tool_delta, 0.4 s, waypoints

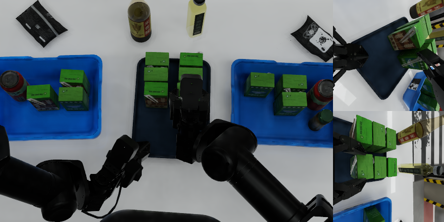R 60 1085 375, 3 71 71, 100 0 -4, 57. L -55 1157 242, 45 69 58, 79 -1 -61, 0. Camera 1176, 0 96 28, 100 0 0

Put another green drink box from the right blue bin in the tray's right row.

R500502501499500501514 L489500500500497501500
